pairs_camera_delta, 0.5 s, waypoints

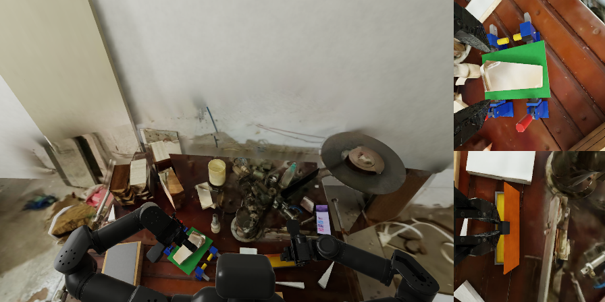R 280 503 1093, -3 52 85, 100 -4 6, 13. L -183 425 1089, 15 52 84, -76 -48 44, 84. Camera 1226, 1 -68 -74

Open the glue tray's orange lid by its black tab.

R: position x=-2 y=-32 z=+14 rotation rx=+0.5 ry=+0.1 rz=-0.1 grip=-1 | L: position x=+0 y=+0 z=+0 grip=+1
